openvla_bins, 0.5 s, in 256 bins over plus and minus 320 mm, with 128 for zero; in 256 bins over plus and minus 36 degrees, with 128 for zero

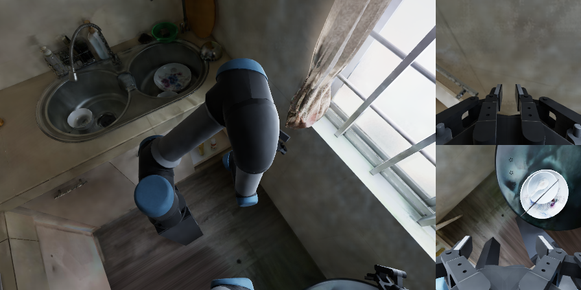R 338 346 498, 0 44 90, -18 88 -43, 85. L 278 -15 1054, 48 -12 87, 72 62 -31, 20. Camera 1678, 0 -45 -89

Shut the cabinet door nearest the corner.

128 128 128 128 128 128 255 128 132 136 128 128 128 59
